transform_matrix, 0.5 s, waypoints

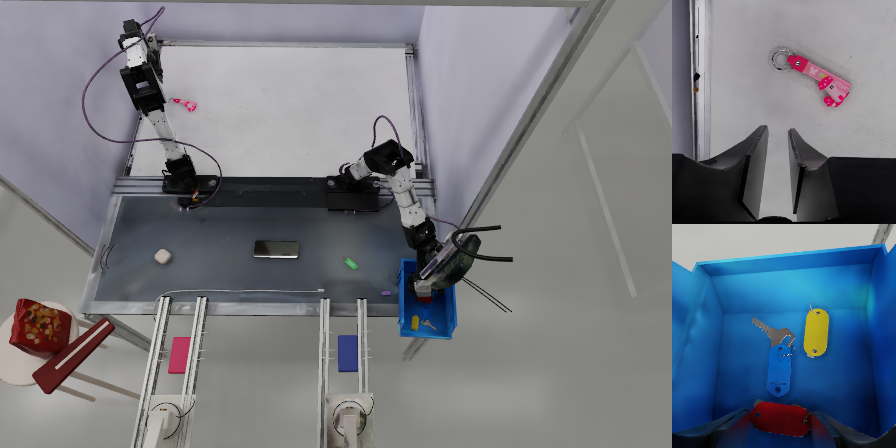R -441 -533 40, -72 -5 -69, 7 99 -14, 48. L 390 451 156, 41 8 -91, 19 -98 0, 16. Camera -867 -251 1406, 45 1 -89, 1 -100 0
right matrix: -0.692 0.066 -0.719 -0.441 0.147 0.988 -0.050 -0.533 0.707 -0.140 -0.694 0.040; gripper: 0.048
left matrix: 0.894 0.189 0.406 0.390 0.172 -0.982 0.078 0.451 0.413 0.000 -0.911 0.156; gripper: 0.016

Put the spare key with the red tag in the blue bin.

right matrix: -0.715 0.056 -0.697 -0.440 0.160 0.984 -0.085 -0.539 0.681 -0.172 -0.712 0.033; gripper: 0.002
left matrix: 0.895 0.189 0.404 0.389 0.173 -0.982 0.078 0.451 0.412 0.000 -0.911 0.156; gripper: 0.017
